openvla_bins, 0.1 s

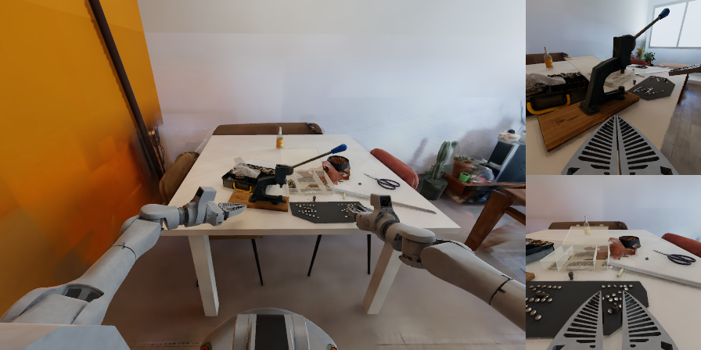R 367 133 848, -2 -11 99, 100 -1 2, 32. L -78 130 853, 75 -1 66, 62 36 -69, 0. Base. Camera 573, 1 -88 -47

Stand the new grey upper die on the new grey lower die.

131 133 125 128 129 128 67 128 128 128 128 128 128 0 128 128 128
